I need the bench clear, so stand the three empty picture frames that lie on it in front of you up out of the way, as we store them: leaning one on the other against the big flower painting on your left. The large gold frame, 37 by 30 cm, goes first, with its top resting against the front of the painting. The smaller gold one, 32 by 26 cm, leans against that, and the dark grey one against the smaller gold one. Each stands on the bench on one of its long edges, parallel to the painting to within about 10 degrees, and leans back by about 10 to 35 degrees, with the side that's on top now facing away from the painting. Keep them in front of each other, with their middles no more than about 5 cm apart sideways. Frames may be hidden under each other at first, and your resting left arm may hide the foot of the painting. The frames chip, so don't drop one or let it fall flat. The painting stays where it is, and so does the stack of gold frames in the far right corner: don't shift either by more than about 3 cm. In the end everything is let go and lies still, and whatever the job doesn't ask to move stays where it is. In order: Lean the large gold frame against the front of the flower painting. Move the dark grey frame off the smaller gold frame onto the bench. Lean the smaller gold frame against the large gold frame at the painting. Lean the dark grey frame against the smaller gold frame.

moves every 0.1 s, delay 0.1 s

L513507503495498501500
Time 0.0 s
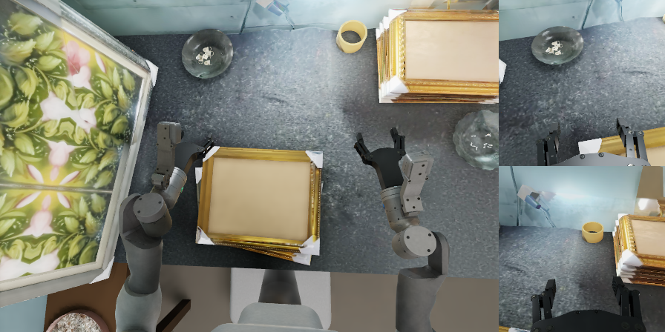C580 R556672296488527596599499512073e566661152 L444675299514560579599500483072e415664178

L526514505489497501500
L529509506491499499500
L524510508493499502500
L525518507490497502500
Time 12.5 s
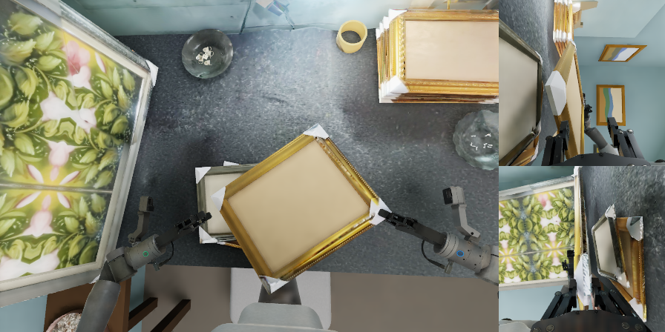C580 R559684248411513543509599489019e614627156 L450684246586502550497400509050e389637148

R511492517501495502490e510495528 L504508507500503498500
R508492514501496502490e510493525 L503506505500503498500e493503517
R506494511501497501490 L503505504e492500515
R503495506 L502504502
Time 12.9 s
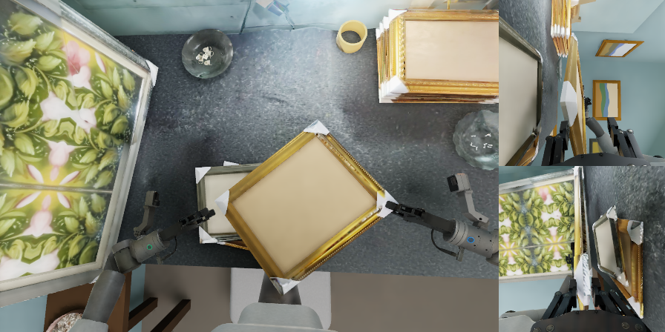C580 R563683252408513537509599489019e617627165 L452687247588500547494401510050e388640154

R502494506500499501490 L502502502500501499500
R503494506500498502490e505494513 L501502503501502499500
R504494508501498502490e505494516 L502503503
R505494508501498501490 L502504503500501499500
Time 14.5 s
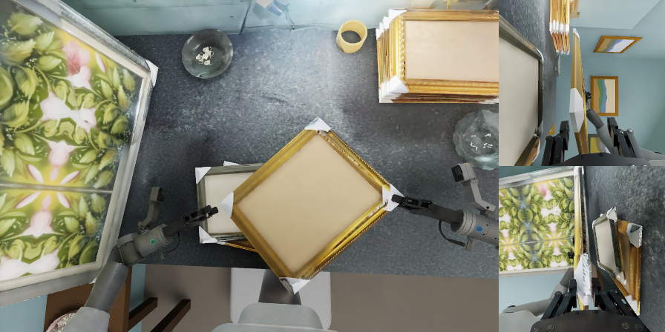C580 R566682256406513533510599490019e618626172 L453689249590497544492401509050e386641160

R499497501
R499497501
R499497501
R499497501
R499497501
R499497501
R500498501
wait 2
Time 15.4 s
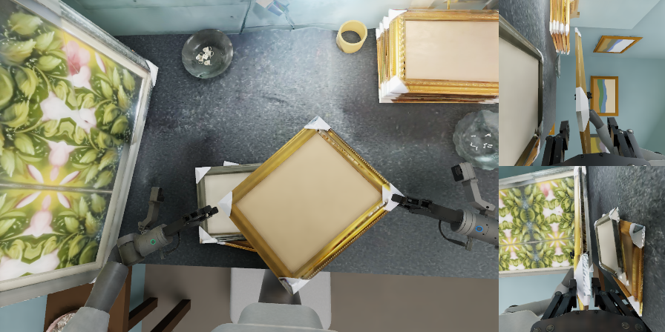C580 R565681256406512533509599490019e618626172 L453689249590497544492401509050e387641160

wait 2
L510500503
L519499505
L522497505
L513497503
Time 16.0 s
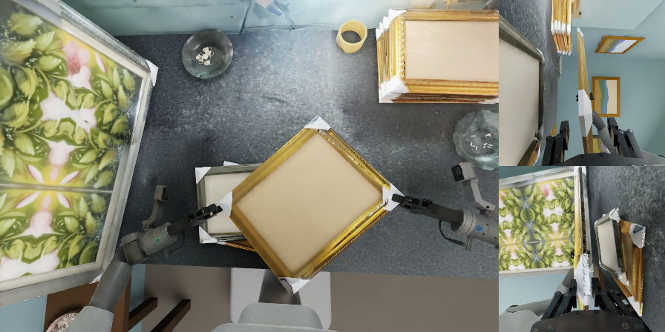C580 R566681256406512533509599490019e618626172 L457690250590498544493401510050e388642160

L511497503
L512498503500499499500
L513498502
L510498502e500501501
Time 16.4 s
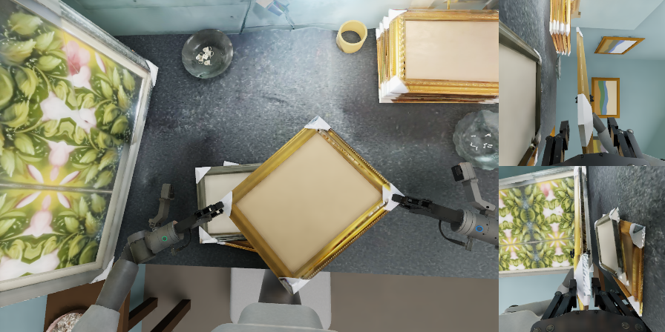C580 R566681256406512533509599490019e618626172 L462690251589498545493401510050e390644160

L509498502e499500502
L509499501
L509498501
L508498502
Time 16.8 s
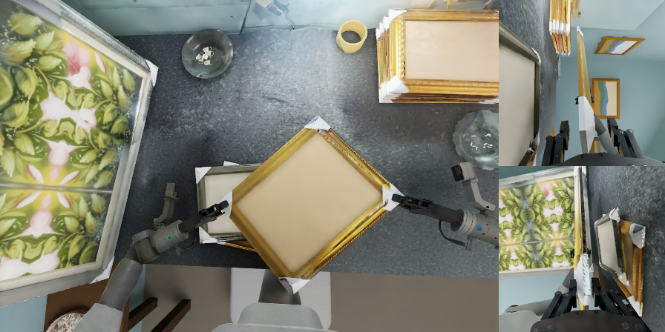C580 R566681256406512533509599490019e618626172 L465690252589498545493401510050e390645160

L505498501500500500460
L503498500500500500460
L501498500500500499462
L501499500500500499481
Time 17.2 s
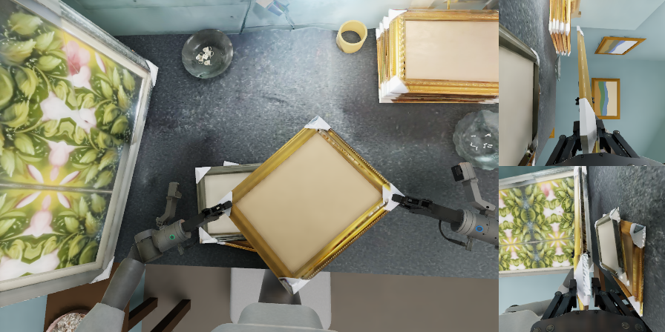C580 R565681256406511533508599490019e618626172 L466689253589498545492401510019e390645160

L501500500500500500482
L501500500500500500482
L501500499
L501500499
L501500500
L501499500
hold
R500500500500500500532
R500500500500500500532
R500500500500500500527
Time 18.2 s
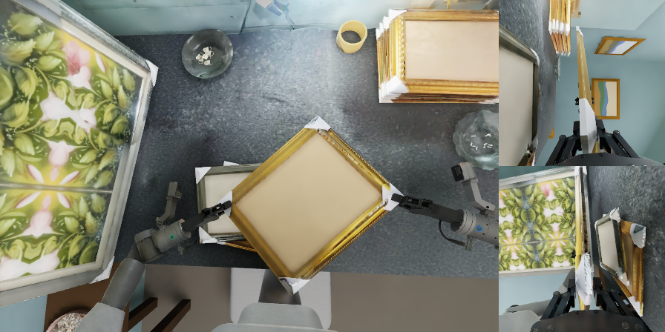C580 R565681256406511533508599490033e618626172 L466690253589498545493401510019e390645160

R500501499500500500508 L500497500
L500497500
L500498500
hold
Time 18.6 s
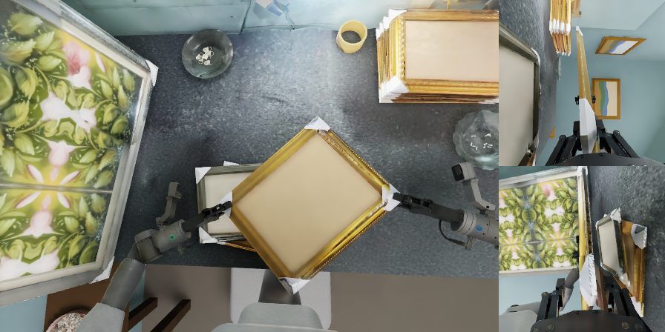C580 R565681257406511533508599491050e618625171 L466690252589498545493401510019e390645160

R511500496499504500500
R522498493499509500500
R524500490499509499500 L492487501502499504490
R520502490499507499500 L482476502504498508490
R518501492499507499500 L477470503505497510490
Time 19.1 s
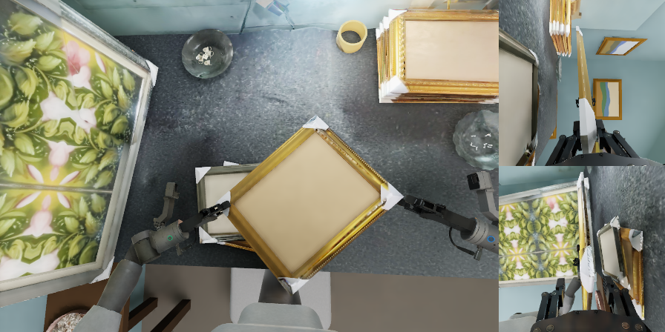C580 R573680255410510543507599490050e620620167 L464686253589500546496400508019e389642159

R503504487499509498500e506476489 L478472501504497510490
R487510480498510497500 L478472501504497510490
R478514473496510498500 L478472501505498511490
R478513474496511498500 L477471501505498511490
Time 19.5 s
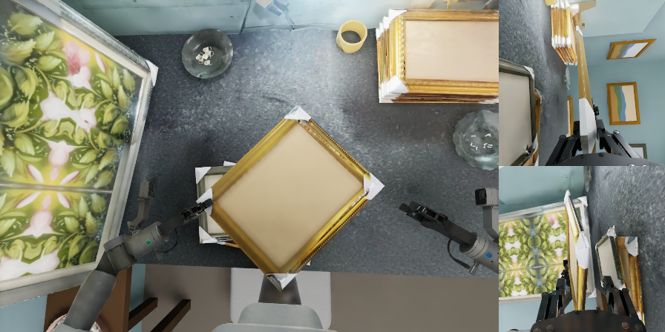C580 R573681251418512556507599489050e621612162 L455675254586509550510400502019e382630154

R479513475497511498500 L477472502504497511490
R479511476497511498500 L477472502504497511490e504485478
R480511477497512499500 L477471502505497510490e508491478
R479509478498512499500e485505464 L476470503506496510490
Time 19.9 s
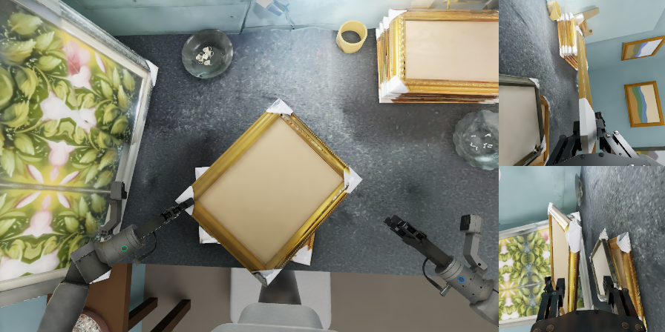C580 R565686242429517569509598485050e620608153 L446663255582519554525403496019e380621147

R480510479498512498500e482507463 L476471504505496510490
R479509478499513498500 L475472503505496511490
R477510475499513499500 L474472502506496512490
R477510475498512500500 L474474502505496511490
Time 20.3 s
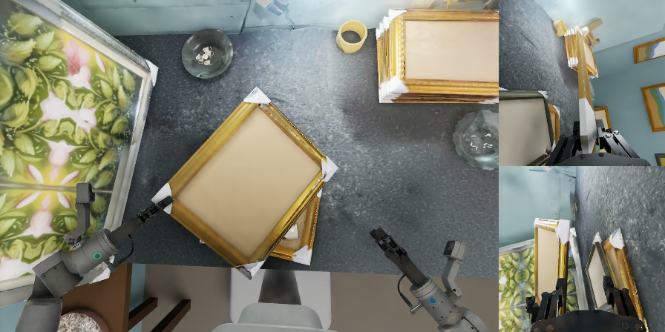C580 R555690233445520581510598482050e612611139 L435651256575527560541409490019e384618139

R478510474498511499500 L474477501505497511490
R478510472499510499500 L474480501505497511490
R477511471499510500500 L473481501506496511490
R486507482499507500500 L483488501504497507490
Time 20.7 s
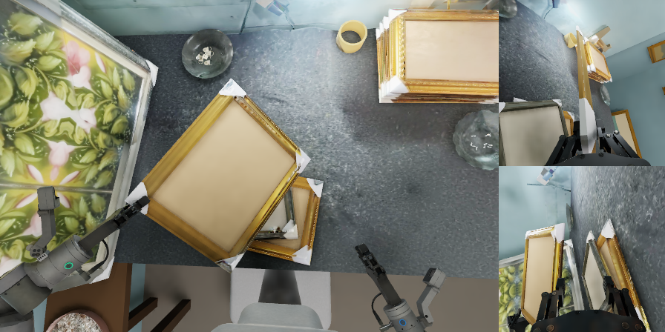C580 R547694223458521588509598481050e603613128 L425642256568534565555418485019e387617135

R487506481499505500500 L483490500503497507490e503493493
R484507475500504500500 L479489498504497509490e504492492
R479510468499505501500 L473487498505496511490
R488507480499504500500 L483492499503497506490
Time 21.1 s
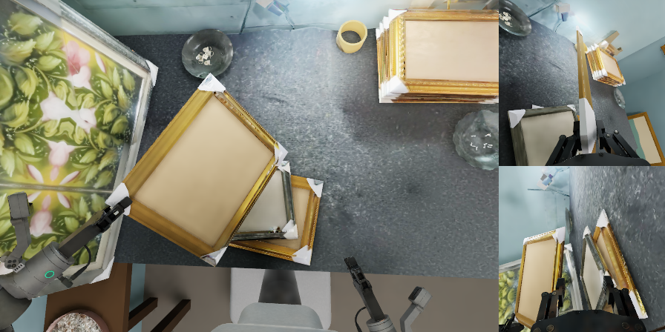C580 R540696214464521591508598480050e595615122 L418638255562538569565425483019e389616132

R489506479500501500500 L483494499504497507490
R486505473502500500500 L478494497505497509490
R482508466 L473491497506496511490
R489506478 L482493499503497506490e504494494
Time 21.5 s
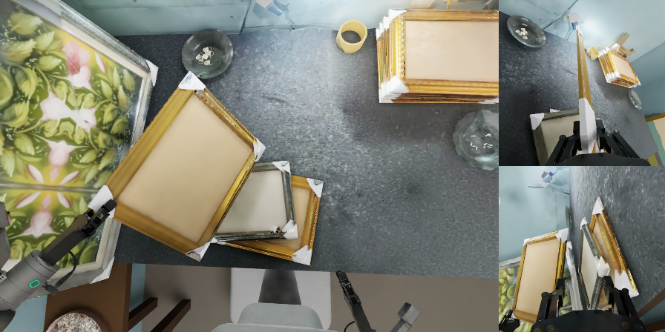C580 R535698204465519592507598482050e590616119 L410636254555541573573435481019e391616130

R490506478500499501500 L482496498503497506490e504494494
R487506473502499501500 L477498496505497509490
R484510467501499501500 L471498496506495511490
R485520475501499501500 L469497494506495512490
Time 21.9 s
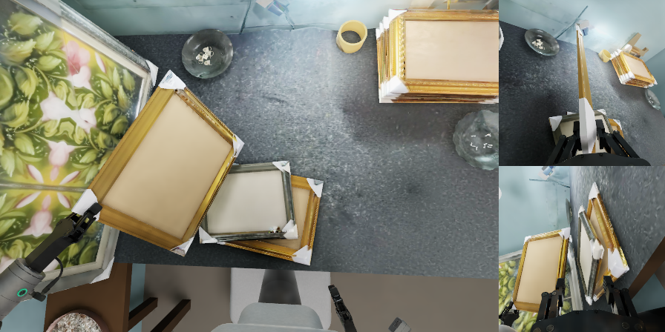C580 R531699196464517592506598484050e586618117 L404635253549542577580443480019e394615127

R487530482 L466498493507495514490
R491524491 L473499495505496510490
R493524498 L474500494504496509490
R495525501 L474500494505496510490e512512496
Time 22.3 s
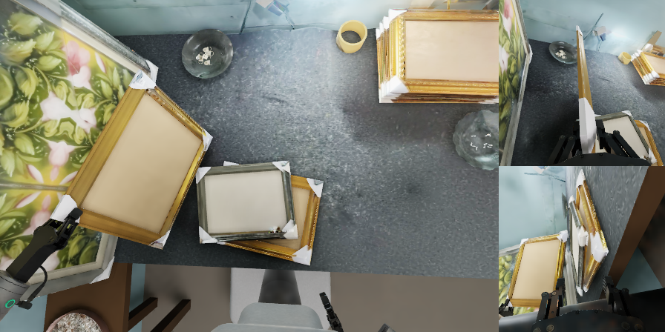C580 R526709189464517592506599484050e579624117 L393635250538543582589458480019e398616124

R496524503 L472500494505495510490e513516497
R498515502 L484497498504497505490
R499506501 L486498498503498505490
L485499498503498506490
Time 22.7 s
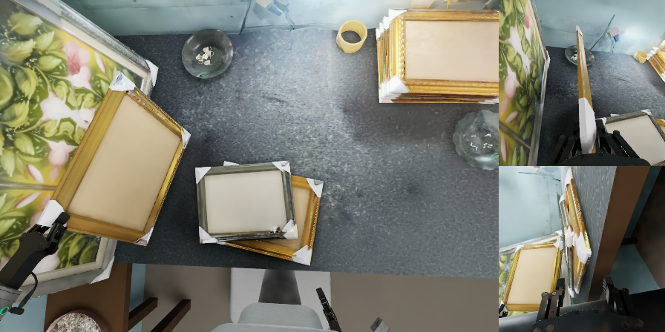C580 R525716190463516592506599485050e576631119 L386635248530542585594470482019e402619122

L484499497503497505490
L487499497503498504490e505508500
L488500498502498504490e504508501
L489498499502498503490
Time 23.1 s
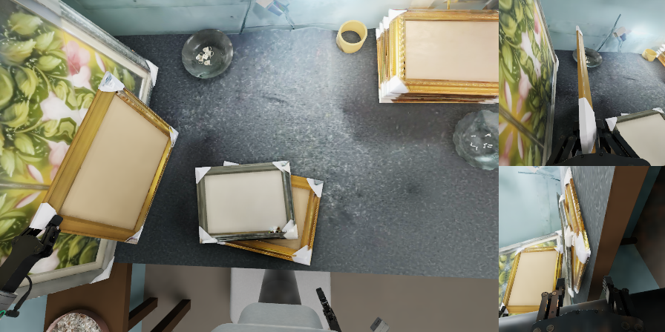C580 R525716190463517592506599485050e576631119 L382635247526542587596476483019e403620122

L490499499502498503490
L489499499503498504490
L490499499502498503490
L494499499
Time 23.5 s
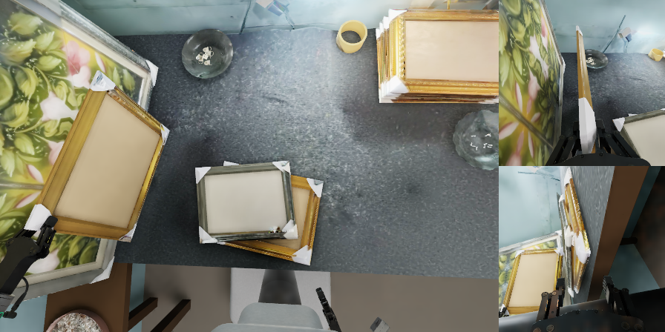C580 R525716190463517592506599485050e576631119 L379635247523541588597481483019e405621121

L496499500
L496500500
L496500500
L496500500
L496499501
L496499501
L498500500
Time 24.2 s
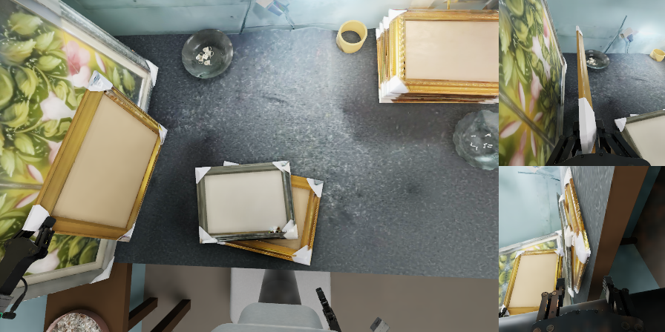C580 R525716190463517592506599485050e576631119 L378635246522540589597481484019e405621121

L498499500
L498499501
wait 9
L494511493503500500490
L488522487506499500490
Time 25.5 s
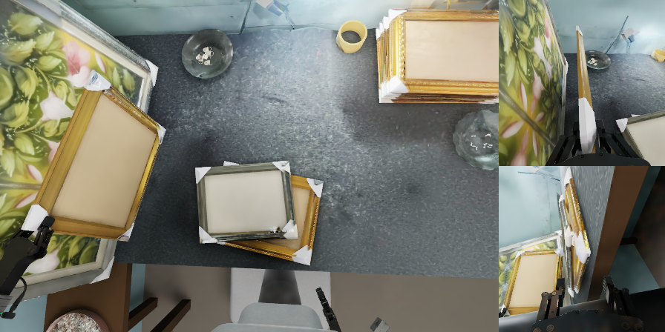C580 R525716190463517592506599485050e576631119 L377635246522539589597482484019e405622121

L484530482505498499490
L485529483506498499490
L486528484506499499490
L487528484505499498490
